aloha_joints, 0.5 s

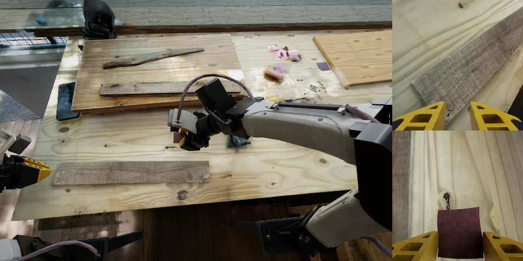R joints 34 105 59 -14 -28 -40, 297 -11 58, 10 64 -76, 99 -15 0, 37. L joints 43 106 59 -71 38 83, 221 380 60, 15 -70 -70, -55 -65 53, 20. Camera 65 -11 577, 43 -7 -90, -9 -100 4
[0.751, 1.851, 1.027, -1.234, 0.665, 1.452, 0.21, 0.596, 1.835, 1.037, -0.253, -0.484, -0.693, 0.39]

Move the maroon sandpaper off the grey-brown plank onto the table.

[0.390, 1.509, 0.825, -1.082, 0.657, 1.520, 1.00, 0.595, 1.958, 1.069, -0.138, -0.536, -0.719, 0.34]
